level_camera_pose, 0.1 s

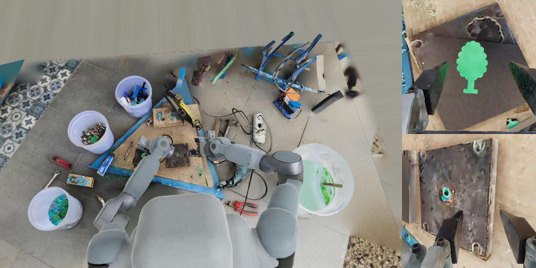R -92 1417 442, -56 82 11, 83 54 16, 42. L -318 1387 442, -40 90 17, 37 -1 93, 66. Camera 1443, -2 93 37, 100 2 0
R477854361444582511583554516042 L421847361460590517537499593066

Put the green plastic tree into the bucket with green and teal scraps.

R477854361444582511582554516040 L418853360460590519544500590065
